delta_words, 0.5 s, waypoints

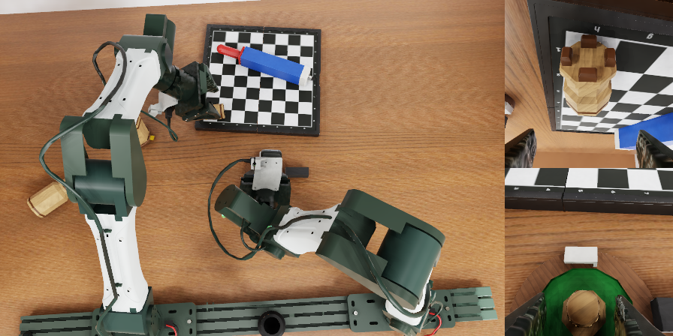R 16 872 295, 2 56 83, 100 1 -4, 43. L -94 821 436, 57 82 5, -10 1 100, 64. Camera 895, -1 94 33, 100 1 0

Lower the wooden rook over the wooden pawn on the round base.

R tipaway 0 open 1 L right 2 down 44 near 1 tipright 1 close 1
